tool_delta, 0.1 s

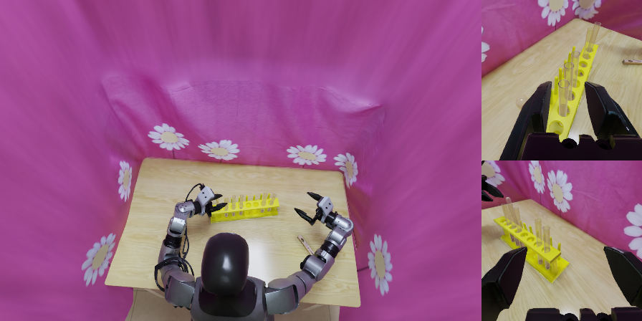R 255 979 437, -74 19 65, 66 2 75, 82. L -59 997 450, 82 38 43, 49 -6 -87, 35. Camera 1172, 1 84 54, 100 -1 0

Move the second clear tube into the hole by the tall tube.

R500500500 L478496530501498501493
